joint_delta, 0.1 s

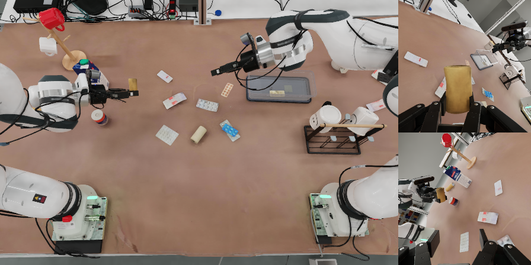R joints 17 21 15 -117 88 129 -75, 484 -37 224, -6 90 -42, 57 -32 -76, 68. L joints -16 -2 8 -156 -101 125 105, 421 299 183, 29 -86 -42, -54 -51 67, 37. Camera -85 18 1038, 36 1 -93, 0 -100 -2

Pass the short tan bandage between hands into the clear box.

R496554512550522456448499 L488562486531440459543463
